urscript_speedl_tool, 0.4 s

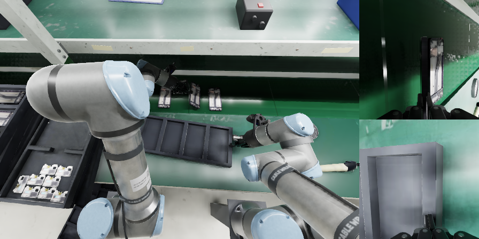R 233 711 223, -42 90 8, 89 43 -17, 0. L 39 708 541, 80 59 -5, 59 -80 -4, 7. Camera 762, -3 89 46, 100 3 0

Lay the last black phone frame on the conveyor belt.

speedl(in_tool([0.000, 0.000, 0.000, 0.00, 0.00, 0.00]), a=5) # right
rq_move(255) # right
speedl(in_tool([-0.002, -0.011, 0.007, 0.00, 0.00, 0.00]), a=5) # left
rq_move(254) # left
